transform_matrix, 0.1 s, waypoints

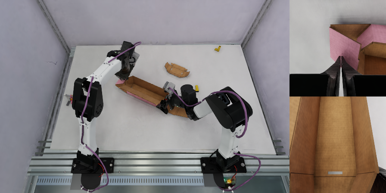R 338 -31 21, 45 82 -35, 88 -48 0, 78. L 451 180 83, 41 7 -91, -42 -87 -25, 0. Camera -167 21 946, 50 4 -87, 0 -100 -4
right matrix: 0.163 0.878 0.451 0.338 0.307 -0.479 0.822 -0.031 0.937 0.004 -0.348 0.021; gripper: 0.078
left matrix: 0.807 -0.424 0.411 0.451 -0.490 -0.869 0.066 0.180 0.330 -0.255 -0.909 0.083; gripper: 0.000

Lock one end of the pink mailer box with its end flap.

right matrix: 0.158 0.883 0.442 0.337 0.307 -0.470 0.828 -0.029 0.939 0.005 -0.345 0.023; gripper: 0.072
left matrix: 0.798 -0.476 0.369 0.444 -0.494 -0.868 -0.052 0.156 0.345 -0.140 -0.928 0.108
